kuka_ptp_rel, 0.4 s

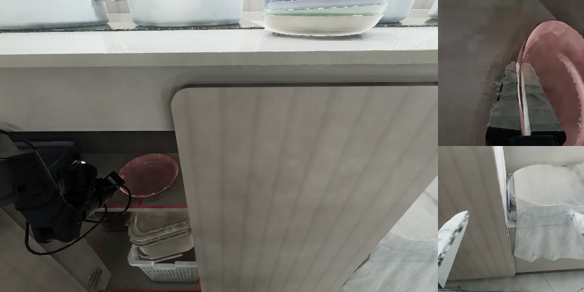R joints 0 -1 -1 2 -3 7, 124 -343 171, 100 -4 -9, -5 -99 -12, 99. L joints 3 137 -48 -70 -3 -39, 533 363 20, 92 2 -40, 26 -77 58, 5. Camera 81 40 461, 82 1 -57, 0 -100 -1

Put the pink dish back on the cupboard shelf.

L: PTP_REL {A1 -0.02, A2 0.05, A3 0.23, A4 -0.98, A5 -0.05, A6 -0.30}
L: GRIP(16.1)
